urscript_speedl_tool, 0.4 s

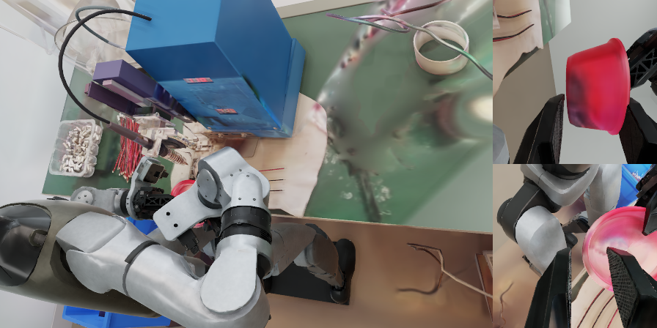R -391 602 115, -65 73 -20, -52 -24 82, 24. L -459 639 160, 100 1 -10, 0 -100 -7, 35. Camera 722, -44 85 28, 89 46 0

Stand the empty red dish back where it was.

speedl(in_tool([-0.010, -0.002, 0.015, 0.01, 0.00, -0.01]), a=5) # right
rq_move(176) # right
speedl(in_tool([0.000, 0.000, 0.000, 0.00, 0.00, 0.00]), a=5) # left
rq_move(169) # left
